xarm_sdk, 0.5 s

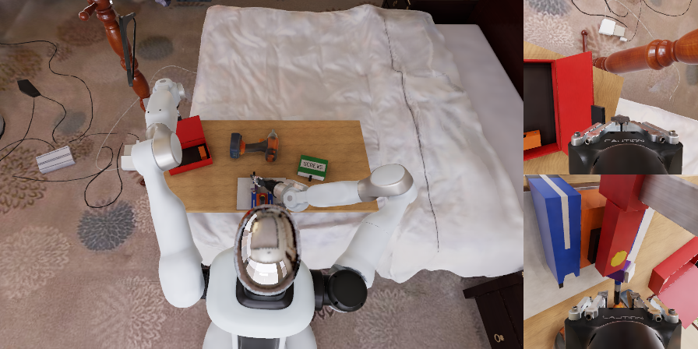R 528 67 184, 61 58 -54, -20 77 61, 31. L 757 434 320, 47 19 -86, 80 32 51, 0. Camera -168 6 1376, 51 2 -86, 5 -100 1
right.set_servo_cartesian([528.3, 66.8, 184.2, 131.3, 35.9, 160.9])
right.set_gripper_position(260)
left.set_servo_cartesian([756.9, 433.8, 320.1, 149.4, -0.2, 112.1])
left.set_gripper_position(0)

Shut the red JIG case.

right.set_servo_cartesian([528.3, 66.8, 184.1, 131.3, 36.0, 160.9])
right.set_gripper_position(271)
left.set_servo_cartesian([665.2, 396.7, 321.5, 149.8, -0.2, 112.0])
